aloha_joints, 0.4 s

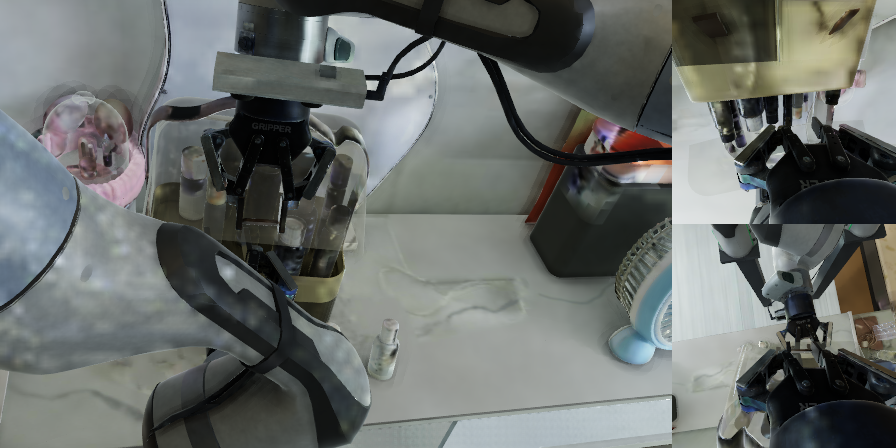R joints 137 -53 -95 -91 -35 81 53, 518 -124 266, -39 4 -92, 14 99 -1, 41. L joints -17 35 -36 -126 136 89 -146, 563 -97 194, 100 3 5, -3 100 5, 42. Camera -3 -3 751, 70 -28 -66, -20 -96 19
[-0.304, 0.618, -0.633, -2.192, 2.372, 1.551, -2.547, 0.48, 2.383, -0.918, -1.659, -1.591, -0.616, 1.405, 0.932, 0.47]

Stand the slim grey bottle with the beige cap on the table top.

[-0.291, 0.633, -0.607, -2.148, 2.412, 1.594, -2.538, 0.48, 2.378, -0.919, -1.654, -1.589, -0.621, 1.413, 0.923, 0.00]
